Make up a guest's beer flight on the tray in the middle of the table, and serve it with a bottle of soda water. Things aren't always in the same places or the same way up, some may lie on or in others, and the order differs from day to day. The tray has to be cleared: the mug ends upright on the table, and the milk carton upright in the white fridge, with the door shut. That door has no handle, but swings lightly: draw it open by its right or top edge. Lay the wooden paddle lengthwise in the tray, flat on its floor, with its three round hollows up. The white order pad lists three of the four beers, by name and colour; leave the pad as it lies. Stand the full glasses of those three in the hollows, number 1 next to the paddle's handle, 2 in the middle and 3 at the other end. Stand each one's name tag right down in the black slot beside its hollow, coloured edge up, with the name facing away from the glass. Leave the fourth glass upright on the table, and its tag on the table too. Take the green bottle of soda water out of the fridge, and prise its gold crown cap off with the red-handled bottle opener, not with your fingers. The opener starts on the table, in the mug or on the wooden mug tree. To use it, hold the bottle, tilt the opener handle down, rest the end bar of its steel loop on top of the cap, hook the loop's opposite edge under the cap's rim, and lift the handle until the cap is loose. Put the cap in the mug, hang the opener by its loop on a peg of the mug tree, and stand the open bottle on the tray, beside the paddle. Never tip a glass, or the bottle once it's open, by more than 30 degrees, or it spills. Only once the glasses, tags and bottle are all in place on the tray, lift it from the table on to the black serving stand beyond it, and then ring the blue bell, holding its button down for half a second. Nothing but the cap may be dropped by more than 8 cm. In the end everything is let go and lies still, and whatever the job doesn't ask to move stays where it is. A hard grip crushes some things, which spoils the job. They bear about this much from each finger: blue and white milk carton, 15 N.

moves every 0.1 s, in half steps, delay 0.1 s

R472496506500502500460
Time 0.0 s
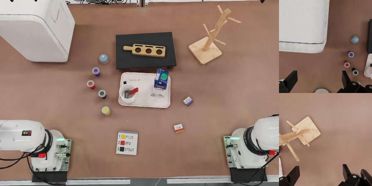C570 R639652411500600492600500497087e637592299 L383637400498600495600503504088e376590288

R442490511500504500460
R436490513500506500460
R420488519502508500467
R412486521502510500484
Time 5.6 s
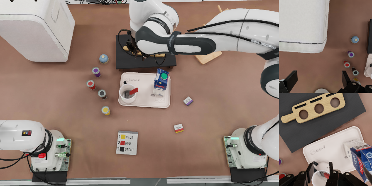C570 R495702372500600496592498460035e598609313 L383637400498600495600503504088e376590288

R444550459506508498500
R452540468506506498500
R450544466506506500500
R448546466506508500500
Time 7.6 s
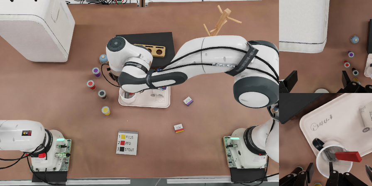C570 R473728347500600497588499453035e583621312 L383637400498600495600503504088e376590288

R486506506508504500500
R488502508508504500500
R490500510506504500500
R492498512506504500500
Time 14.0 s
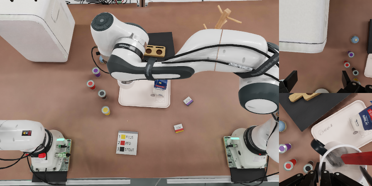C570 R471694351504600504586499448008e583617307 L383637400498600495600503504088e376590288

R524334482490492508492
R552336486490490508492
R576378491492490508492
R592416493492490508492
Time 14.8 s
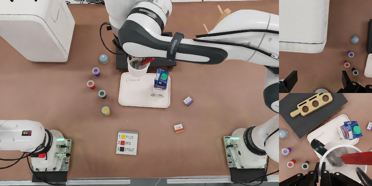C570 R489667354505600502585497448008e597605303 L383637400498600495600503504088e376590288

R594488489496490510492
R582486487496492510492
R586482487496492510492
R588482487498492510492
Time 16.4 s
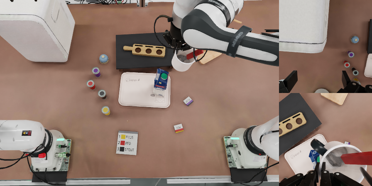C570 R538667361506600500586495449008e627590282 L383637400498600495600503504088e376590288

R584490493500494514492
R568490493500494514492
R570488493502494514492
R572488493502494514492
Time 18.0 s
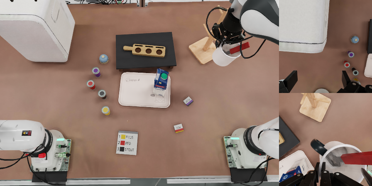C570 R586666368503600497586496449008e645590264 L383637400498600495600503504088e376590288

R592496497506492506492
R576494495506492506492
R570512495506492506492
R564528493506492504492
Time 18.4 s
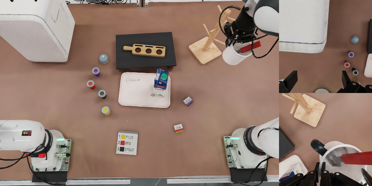C570 R597667369502600497586497449008e647591262 L383637400498600495600503504088e376590288

R568546497506492504492
R550538498508492506492
R534552498510492506492
R518562496510492506492
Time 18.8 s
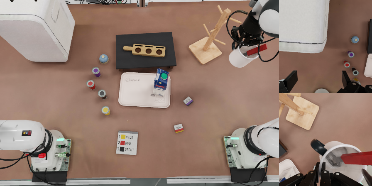C570 R606674370503600495586495449008e648592260 L383637400498600495600503504088e376590288

R512576494512492506492
R508562494510492506492
R506566496510492506492
R504570498510492506492
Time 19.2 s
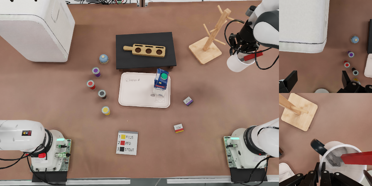C570 R608685369502600496586496449007e648592260 L383637400498600495600503504088e376590288

R502580502510492506492
R502568504508494504492
R502574506506494504492
R502578508506494504492
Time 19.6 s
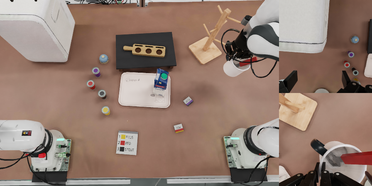C570 R608697368502600497586497449007e647591261 L383637400498600495600503504088e376590288

R502588510506494504492
R502574510506494504492
R502576510506494504492
R502578510506494504492
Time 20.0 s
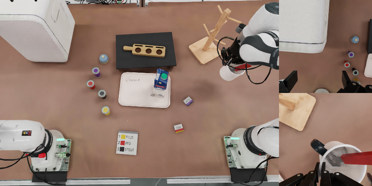C570 R608709368502600497586497450007e645590266 L383637400498600495600503504088e376590288

R502586510506494504492
R502566508506496504492
R502570508504496504492
R502572510504496504492
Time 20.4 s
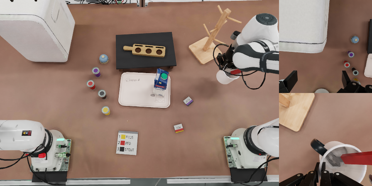C570 R608722368503600498587497450007e641589274 L383637400498600495600503504088e376590288

R502562510506496506492
R500562508506496506492
R500556506504496506492
R498544506504498506492
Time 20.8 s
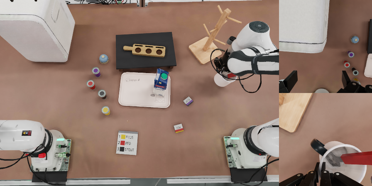C570 R609731368503600498587496451007e638589281 L383637400498600495600503504088e376590288

R498536506504498508492
R496530506506498508492
R496520506506498508492
R496516504506498508492
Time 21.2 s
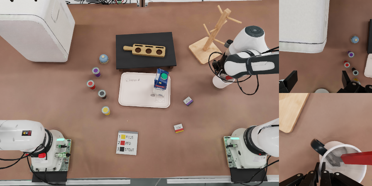C570 R609738369504600498587496451007e635590287 L383637400498600495600503504088e376590288

R496514504506498508492
R494514504506498508492
R496516504506498508492
R496516502504500508492
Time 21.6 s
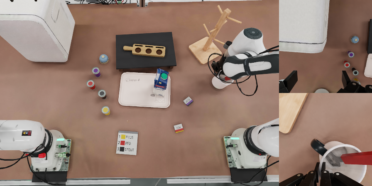C570 R609740369503600498587496451007e634590290 L383637400498600495600503504088e376590288

R496516502504500508492
R496514500504498506492
R496514500504498506492
R496514500504498506492
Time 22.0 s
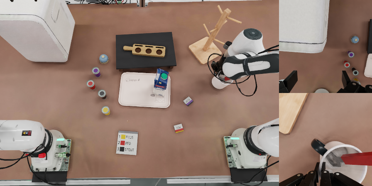C570 R609741369503600498587497451008e634590291 L383637400498600495600503504088e376590288

R496512500504498506492
R496512500504498506492
R496512500504498506492
R496512500504498506492
R496512500504498506492
R496512500504498506528 L480518510508498500460
R496512500504498506528 L460536518514496500460
R496512500504498506528 L442556523520494498460
R496510498504498506516 L428564519524494498460
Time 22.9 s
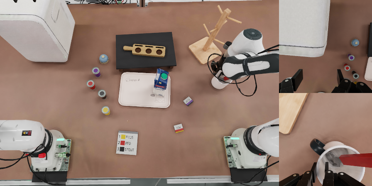C570 R609741369503600498587497451026e633590291 L381639404498600499600502506063e375590287

R498506498504498506500 L440550503520496500460
R498474498 L448542496518498500460
R498444498 L454536494518498500471
R492414494 L458530496518498500486
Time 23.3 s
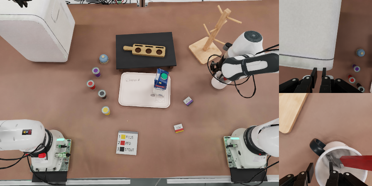C570 R608742369501600500588499452035e634590290 L371649409498600509600501510004e374589283

R486388486 L462528496516498500500
R486394484 L472520492512500500500
R480392474 L480512490510502500500
R474398466 L486504490508502500500
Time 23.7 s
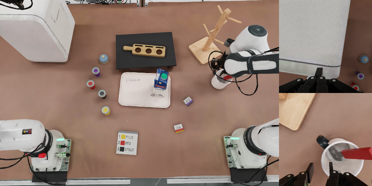C570 R606733369499600500588501453035e637589283 L367653410498599514599500511001e374589280

R468398458500506496500 L490502490508502500500
R476418464500506496500 L492498488506502500500
R474416464502506496500 L492496488
R472412462502506496500 L494494488
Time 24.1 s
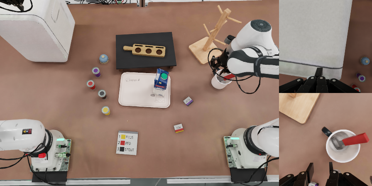C570 R600721364499600499589501454035e641590271 L366654410498599516599500511001e374589279

R464406458502506496500 L494494488
R470418464502506496500 L496494488
R470418466502506498500 L496494488
R474424466500506498500 L496494488
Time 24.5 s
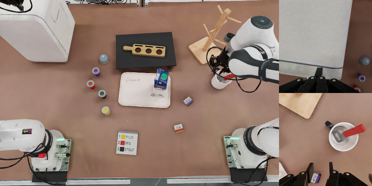C570 R596713361500600500589500454035e644590264 L365654410498599516599500511001e374589278

R476428468500506498500 L498496490
R478432470500506498500 L500498494
R482440472500508498500
R490452478500508498500 L502502504
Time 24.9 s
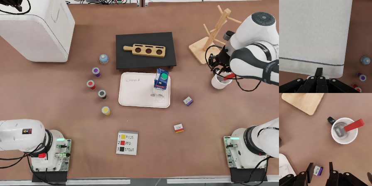C570 R591705357499600500589500455035e646592259 L365653408498598518599500510001e374589276

R494458480500508498500 L502502506
R494460480500508498500 L502502506
R494460480500508498500 L502502506
R492458480500508498500 L502502506
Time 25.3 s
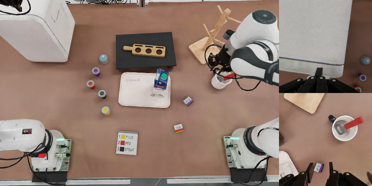C570 R590703356499600499589501454035e647592257 L365653408498598518599500510001e374589275

R494458478502506498500 L502502506
R494458478502506498500 L502502506
R496462480502508498500 L502502506
R500466482500508498500 L502502506
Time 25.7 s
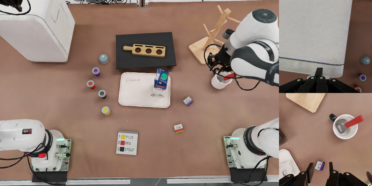C570 R588700355499600500589501455035e647592256 L365653408498598518599500510001e374589275

R502470484500508498500 L502502506
R504472486500508496500 L500500504
R504474486500508496500
R504474486500508496500 L500496502
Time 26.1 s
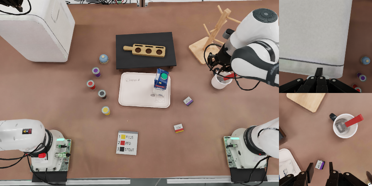C570 R588700355499600500589501454035e648593255 L365654408498598517599500510001e374589276

R504476490502506498500 L500496502
R504484494 L500496502
R504492496
R504500498
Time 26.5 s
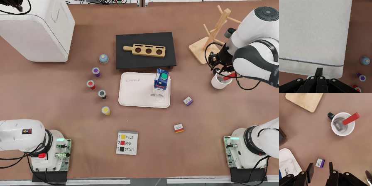C570 R588696353499600500587500451035e649593253 L365654409498598518599500510001e374589276

R504506500
R504508502
R504508502
R504508504
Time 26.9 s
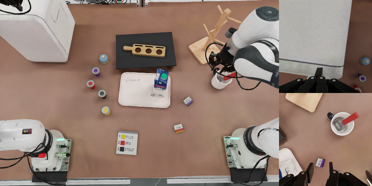C570 R588696353499600500587500451035e649594252 L365654409498598518599500510001e374589276

R502506504
R502504506
R500502506
R500502506
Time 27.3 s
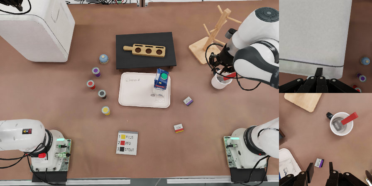C570 R589696353500600500587500451035e649594252 L365654409498598518599500510001e374589276

R498502506
R498502506
R498502504
hold
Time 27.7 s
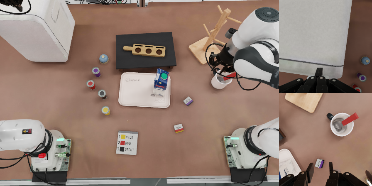C570 R588696353500600500587500451035e649594252 L365654409498598517599500510001e374589276

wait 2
L498516500
L496532500
L494542498
L494548498
L494544498
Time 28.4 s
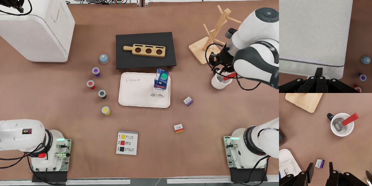C570 R588696353500600501587500451035e649594252 L365656409498599516599500510001e374589277

L496538496
L496532494
L498530494
L498530494
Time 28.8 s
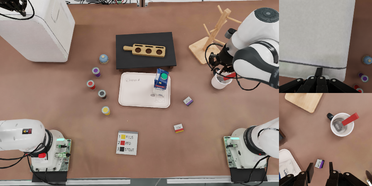C570 R588697353500600500587500451035e649594253 L365661409498599516599500510001e374589277

L498530492
L498524492
L498526490
L498532488
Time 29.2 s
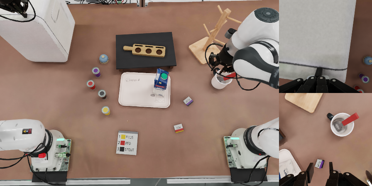C570 R588697353500600500587500451035e649594253 L365663409498599516599500510001e374589277

L498534488
L498540486
L498544484
L498544484
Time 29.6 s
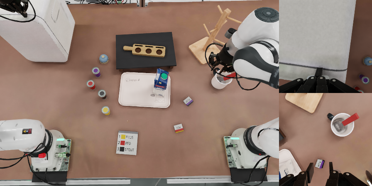C570 R588696353500600501587500451035e649594253 L365663409498599517599500510001e374589277

L498544482
L498544482
L498544482
L498544482
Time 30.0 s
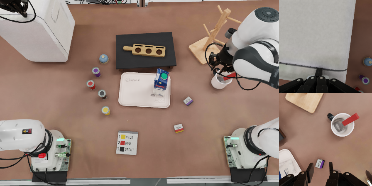C570 R588696353500600501587500451035e649594253 L365663409498598518599500510001e374589276

L498544482
L498544482
L498544482
L492544456500508500500
L487544428500518500500
L479544400498526500500
L469544378498530500500
L469544382498526500500
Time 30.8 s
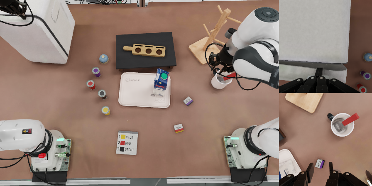C570 R588697353500600500587500451035e649594253 L363663403501598518600499499001e374589270

L463544380498528500500
L459544382498530500500
L465544394496526502500
L459544396496528502500
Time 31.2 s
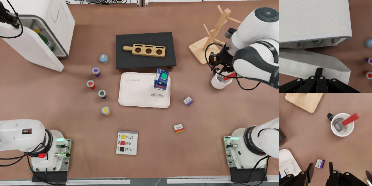C570 R588697353500600500587500451035e649594253 L357663390504598519599499484001e373590258

L453544398496530502500
L457544408496528502500
L447544408496528502500
L439544409496530504500
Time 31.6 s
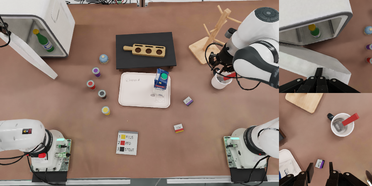C570 R588697353500600500587500451035e649594253 L350663381507598518595498470001e372592250

L445544417496528504500
L435544419496530506500
L429544423496532506500
L437544429496528506500
